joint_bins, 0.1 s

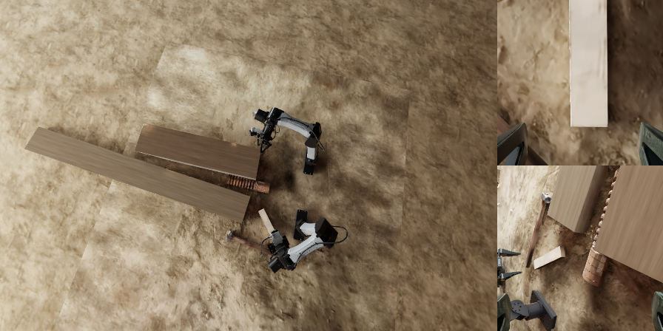R joints -14 109 107 -87 -55 -24, 379 -184 268, 21 80 -57, 27 -60 -75, 98. L joints 52 78 53 -69 21 105, 169 346 115, 24 -28 -93, -79 -62 -2, 77. Camera 379 164 1339, 4 -20 -98, -98 -21 0

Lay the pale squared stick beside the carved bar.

128 128 128 128 128 128 255 127 130 120 137 128 128 199
